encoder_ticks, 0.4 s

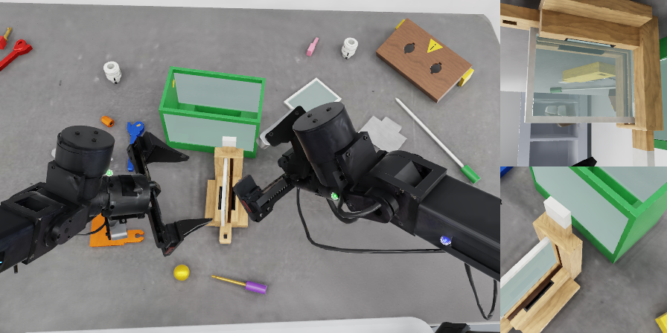R joints 42 75 55 -26 5 0, 293 -73 154, 54 39 -75, 61 -79 3, 113. L joints -25 81 36 7 38 -153, 273 50 106, 28 -82 -50, 95 32 1, 113. Camera 1 4 704, 46 -7 -89, -4 -100 5
2522,2907,2676,1756,2109,2047,113,1760,2967,2454,2129,2475,308,113

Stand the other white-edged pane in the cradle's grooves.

2430,3003,2767,1722,2045,2424,114,1760,2967,2454,2130,2475,308,113
